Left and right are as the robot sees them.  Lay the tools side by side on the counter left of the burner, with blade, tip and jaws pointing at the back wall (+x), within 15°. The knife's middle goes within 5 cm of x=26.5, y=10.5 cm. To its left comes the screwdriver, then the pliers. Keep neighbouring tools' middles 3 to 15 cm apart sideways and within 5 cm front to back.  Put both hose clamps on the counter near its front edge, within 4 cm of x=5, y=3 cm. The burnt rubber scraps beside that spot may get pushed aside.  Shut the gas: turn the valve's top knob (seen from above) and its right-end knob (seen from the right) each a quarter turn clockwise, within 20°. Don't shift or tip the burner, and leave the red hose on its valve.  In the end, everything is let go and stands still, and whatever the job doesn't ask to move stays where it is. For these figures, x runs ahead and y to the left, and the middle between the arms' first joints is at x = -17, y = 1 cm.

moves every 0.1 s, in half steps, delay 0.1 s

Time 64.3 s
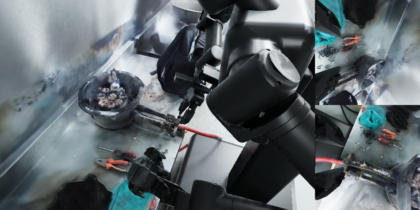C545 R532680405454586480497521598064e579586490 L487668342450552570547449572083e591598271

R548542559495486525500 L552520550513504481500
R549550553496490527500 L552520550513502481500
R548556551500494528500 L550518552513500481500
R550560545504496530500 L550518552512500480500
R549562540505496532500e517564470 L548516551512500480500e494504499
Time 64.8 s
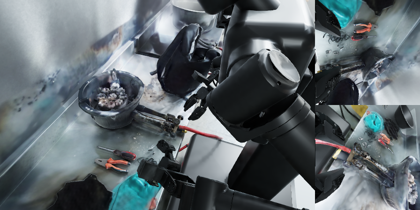C545 R541690417433569473481520596066e595586491 L501673354460551576539434565083e591599271

R547564539508498532500e514578460 L548514551513500481500e492504496
R542564541513500531500 L550516552512502483500
R526542522508500516500 L550518552512500483500
R511520514504500505500 L548516551512500483500
R495502507 L549518553510500484500e496512508
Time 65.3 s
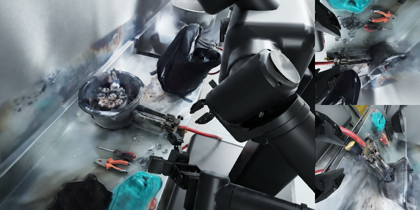C545 R549700423421556475477511597066e597599484 L513677367469549581527423557083e591601273

R494500502 L546516553510500484500e493512504
R496500501 L550518555511502485500
L549518553511502485500
L546520553511502488500
L545520551512504493500e486520509
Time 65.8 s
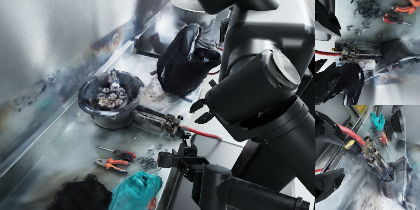C545 R549700423421555475477511597066e597599483 L525682379475545586518415550083e590605277

L543524552513506494500e475524505
L546526553515510496500
L542530554517514502500
L534530550515514506500
L520520533509508505500
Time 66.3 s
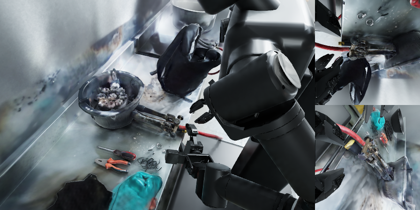C545 R549700423421555475477511597066e597599483 L536689392484533593522409536083e585612281

L514514530513508503500e464528506
L513516531515510503500e455532506
L512518527513512503500
L509512524511510504500
L504510517507506502500
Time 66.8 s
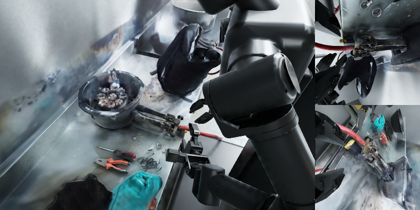C545 R549700423421555475477511597066e597599483 L539692398491522597526406524083e578618284

L503506516507504499500
L503502516509504498500
L503504516507504496500e470514504
L501504517507504496500e468516503
L503504516507504496500
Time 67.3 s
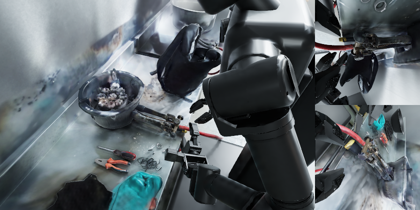C545 R549700423421555475477511597066e597599483 L540693402495517598524405517083e574621286

L502502512506504498500
L501500507
hold
hold
hold
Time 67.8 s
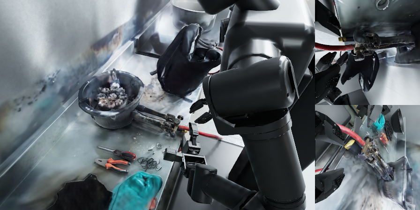C545 R549700423421555475477511597066e597599483 L540694403496514599524404515083e571623288

L499500508
L500500513
L500500513
L502502512
L500502513
L500502513e485504497
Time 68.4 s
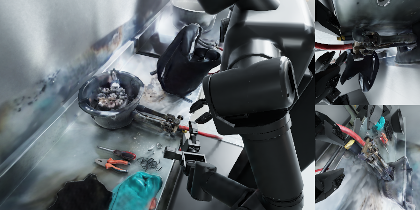C545 R549700423421555475477511597066e597599483 L540693406496514599524404514083e571624289

L500502513e482506497
L502502512
L500502510
L499502511
L500502513
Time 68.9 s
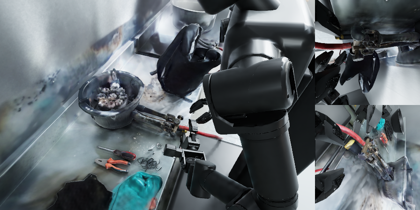C545 R549700423421555475477511597066e597599483 L541694409496514599524404514083e568625290

L500500513
L502502512e486504499
L505502512e485504497
L506502508
L500500500
